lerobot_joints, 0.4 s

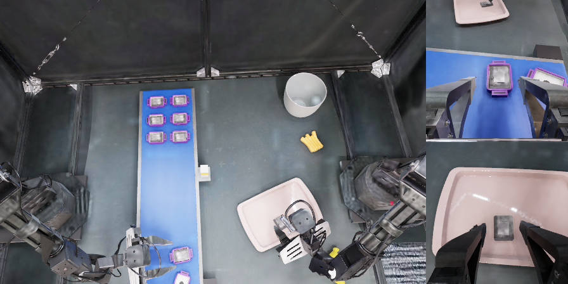R joints 48 13 40 -50 65 144, -86 -185 34, 64 35 -69, 46 -89 -2, 41. L joints -48 7 54 103 47 -146, -153 129 65, 11 -85 -52, -99 -13 0, 52. Camera -238 21 1019, 39 -2 -92, -6 -100 0
{"right_j1.pos": 47.8, "right_j2.pos": 13.0, "right_j3.pos": 40.4, "right_j4.pos": -50.1, "right_j5.pos": 64.9, "right_j6.pos": 143.8, "right_grip.pos": 65, "left_j1.pos": -48.1, "left_j2.pos": 7.4, "left_j3.pos": 54.4, "left_j4.pos": 102.7, "left_j5.pos": 47.2, "left_j6.pos": -146.2, "left_grip.pos": 84}

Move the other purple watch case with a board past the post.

{"right_j1.pos": 47.8, "right_j2.pos": 13.0, "right_j3.pos": 40.4, "right_j4.pos": -50.1, "right_j5.pos": 64.9, "right_j6.pos": 143.8, "right_grip.pos": 65, "left_j1.pos": -47.6, "left_j2.pos": 8.5, "left_j3.pos": 54.2, "left_j4.pos": 104.4, "left_j5.pos": 47.3, "left_j6.pos": -147.8, "left_grip.pos": 85}
